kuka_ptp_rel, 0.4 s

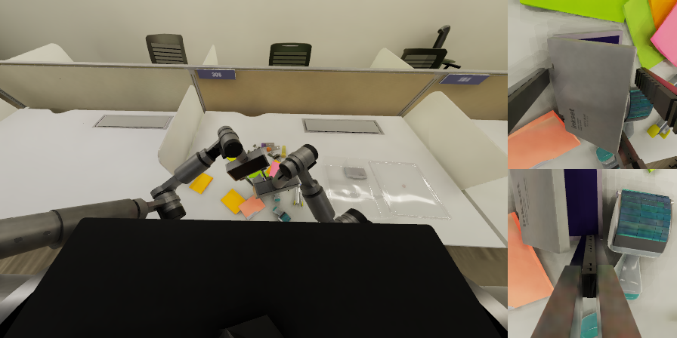R joints 130 -104 -123 -90 9 120 22, 404 -67 20, 19 6 -98, 30 -95 0, 0. L joints -121 -108 144 -84 -29 97 -82, 464 -18 34, -4 -36 -93, 31 -89 33, 68. Torso joints 648. Base. Head 0 58. Camera 145 0 637, 54 1 -84, 2 -100 0

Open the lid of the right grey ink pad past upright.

R: PTP_REL {A1 -0.34, A2 0.26, A3 -0.22, A4 0.30, A5 0.13, A6 -0.71, A7 -0.19}
L: PTP_REL {A1 -8.27, A2 -8.64, A3 1.90, A4 18.77, A5 -0.61, A6 4.76, A7 -1.32}
L: GRIP(68.2)
SET_base({forward 0.0, left 0.0, turn_left -0.10})
